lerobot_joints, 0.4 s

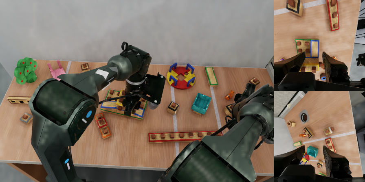R joints -44 74 -48 14 49 58, 232 -312 128, 41 -11 -91, -86 30 -42, 53. L joints -30 101 -70 2 65 70, 286 1 79, -1 3 -100, -98 19 2, 52. Camera -112 -31 712, 58 3 -81, 6 -100 0
{"right_j1.pos": -43.8, "right_j2.pos": 74.2, "right_j3.pos": -47.8, "right_j4.pos": 14.2, "right_j5.pos": 48.5, "right_j6.pos": 57.9, "right_grip.pos": 53, "left_j1.pos": -30.5, "left_j2.pos": 101.3, "left_j3.pos": -69.7, "left_j4.pos": 2.2, "left_j5.pos": 64.9, "left_j6.pos": 70.5, "left_grip.pos": 53}

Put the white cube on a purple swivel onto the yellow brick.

{"right_j1.pos": -54.7, "right_j2.pos": 78.2, "right_j3.pos": -45.6, "right_j4.pos": 22.8, "right_j5.pos": 51.4, "right_j6.pos": 61.6, "right_grip.pos": 54, "left_j1.pos": -30.4, "left_j2.pos": 100.7, "left_j3.pos": -70.5, "left_j4.pos": 2.0, "left_j5.pos": 66.1, "left_j6.pos": 71.2, "left_grip.pos": 54}
